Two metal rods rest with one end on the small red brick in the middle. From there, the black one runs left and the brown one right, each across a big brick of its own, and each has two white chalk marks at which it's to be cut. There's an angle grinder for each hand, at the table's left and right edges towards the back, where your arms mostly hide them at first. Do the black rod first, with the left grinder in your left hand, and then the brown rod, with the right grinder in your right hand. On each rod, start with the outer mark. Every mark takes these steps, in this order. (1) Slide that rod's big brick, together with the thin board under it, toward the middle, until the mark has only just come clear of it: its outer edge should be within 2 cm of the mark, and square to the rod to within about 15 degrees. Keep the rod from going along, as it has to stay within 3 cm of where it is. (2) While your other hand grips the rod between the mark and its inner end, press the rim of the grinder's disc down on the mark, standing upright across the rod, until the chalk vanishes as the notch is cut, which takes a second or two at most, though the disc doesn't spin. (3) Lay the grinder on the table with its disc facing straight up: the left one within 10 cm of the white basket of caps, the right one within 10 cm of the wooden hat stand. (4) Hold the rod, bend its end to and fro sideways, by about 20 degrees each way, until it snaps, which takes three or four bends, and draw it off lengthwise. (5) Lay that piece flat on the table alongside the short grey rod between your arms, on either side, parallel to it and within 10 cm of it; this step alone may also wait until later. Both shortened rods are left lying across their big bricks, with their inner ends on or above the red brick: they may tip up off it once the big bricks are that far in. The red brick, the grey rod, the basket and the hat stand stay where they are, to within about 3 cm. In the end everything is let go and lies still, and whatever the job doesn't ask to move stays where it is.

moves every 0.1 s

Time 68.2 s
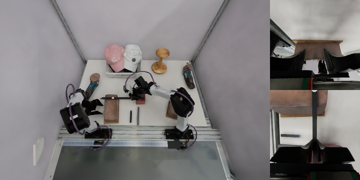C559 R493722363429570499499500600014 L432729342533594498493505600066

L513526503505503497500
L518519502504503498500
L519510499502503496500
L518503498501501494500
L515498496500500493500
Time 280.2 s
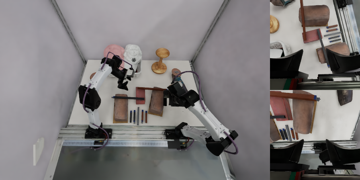C559 R564693339502587549600501494086 L490690377574565483478499403086

done
